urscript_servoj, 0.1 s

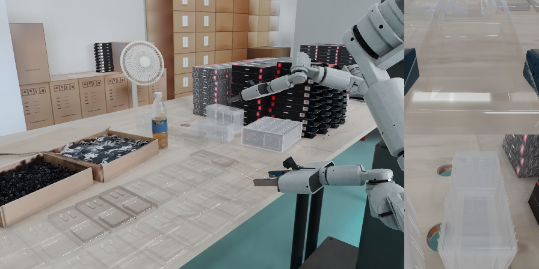R joints -49 102 49 -66 -33 60 57, 688 -107 166, 92 -7 -39, -8 -100 0, 94. L joints -50 -69 152 -112 103 65 -97, 295 292 42, 95 0 -33, -1 -100 -1, 71. Camera -178 1105 478, 63 -71 -31, -75 -67 0
servoj([-0.8506, 1.7764, 0.8546, -1.1525, -0.5767, 1.0524, 0.9900]) # right
rq_move(0) # right
servoj([-0.8666, -1.2062, 2.6515, -1.9477, 1.7910, 1.1272, -1.6853]) # left
rq_move(63) # left

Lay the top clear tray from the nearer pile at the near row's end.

servoj([-0.8426, 1.7825, 0.8578, -1.1419, -0.5787, 1.0566, 0.9861]) # right
rq_move(1) # right
servoj([-0.9703, -1.1410, 2.8093, -1.9812, 1.6354, 1.2782, -1.6289]) # left
rq_move(75) # left
